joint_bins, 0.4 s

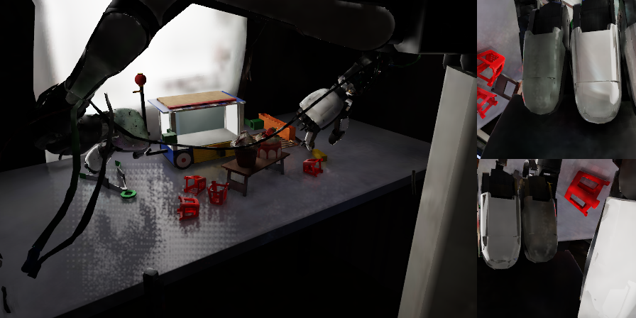R joints -44 -47 53 -76 25 -30, 361 -199 45, -16 -8 -98, -36 -92 14, 44, tips 41 104 69, 42 34 75, 27 74 5, 41 73 -7, 56 69 -19. L joints 62 -69 115 49 -81 65, 529 303 67, 23 -7 -97, 6 -99 9, 79, tips 29 -125 76, 34 -20 81, 19 -74 13, 33 -75 -3, 47 -74 -14. Camera -288 583 412, 73 -56 -38, -61 -79 0

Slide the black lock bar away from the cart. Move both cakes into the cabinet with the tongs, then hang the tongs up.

128 128 128 129 128 128 106 128 128 128 128 128 128 128 128 128 128 128 128 128 128 128 124 115 150 140 125 132 207 128 128 128 128 128 128 128 128 128 128 128 128 128 128 128
